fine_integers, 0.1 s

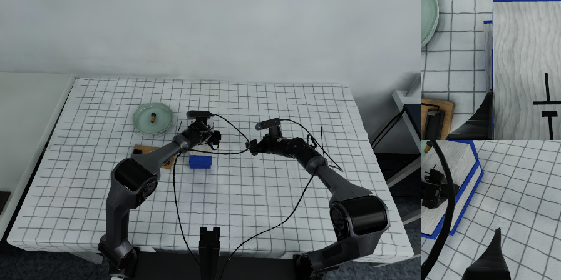R 393 -135 136, 56 42 -71, 44 -88 -17, 71. L 430 72 93, 47 1 -88, 1 -100 -1, 82. Camera -133 21 928, 55 2 -83, 5 -100 1
39303,-13469,13601,-25872,-5197,-9715,7138,42980,7206,9322,-30369,-128,-7671,8182

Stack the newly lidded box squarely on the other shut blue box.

39306,-13470,13602,-25859,-5189,-9740,7022,43891,7696,10899,-30249,-416,-8306,4106
